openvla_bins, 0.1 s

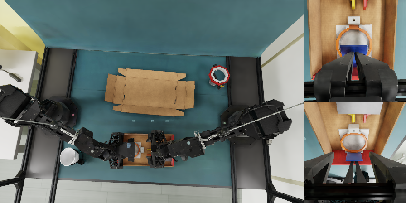R -14 212 882, -43 22 88, -1 97 -25, 59. L -118 227 924, 43 21 88, 0 97 -24, 0. Camera 1026, 0 -24 -97

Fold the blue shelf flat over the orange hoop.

128 128 128 128 128 128 240 129 128 127 128 129 129 0
